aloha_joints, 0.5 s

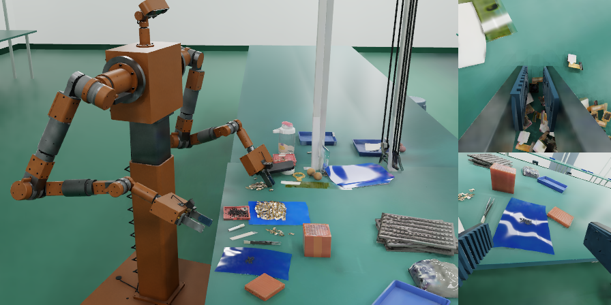R joints 69 -71 -85 -119 12 29 -9, 385 -379 116, 93 1 -36, 12 -95 28, 88. L joints -78 -98 122 -121 22 80 -13, 435 235 17, 57 -10 -82, -18 -98 0, 13. Camera 943 -1679 875, -32 88 -34, 94 34 0
[-1.367, -1.707, 2.123, -2.116, 0.385, 1.398, -0.231, 0.15, 1.208, -1.233, -1.481, -2.078, 0.216, 0.514, -0.159, 1.00]

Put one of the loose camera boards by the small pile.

[-1.368, -1.707, 2.123, -2.115, 0.385, 1.398, -0.231, 0.00, 1.208, -1.233, -1.481, -2.078, 0.216, 0.514, -0.159, 1.00]
